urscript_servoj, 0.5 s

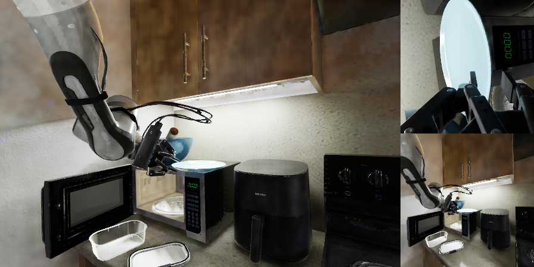R joints 18 1 -3 -131 -100 142 36, 641 65 311, 78 -43 -45, -40 21 -89, 36. Camera 6 -293 425, 93 37 0, 37 -93 -2
servoj([0.3099, 0.0138, -0.0608, -2.2852, -1.7490, 2.4803, 0.6283])
rq_move(154)

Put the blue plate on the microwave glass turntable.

servoj([0.2903, 0.0850, -0.0774, -2.2162, -1.7690, 2.5377, 0.6351])
rq_move(153)
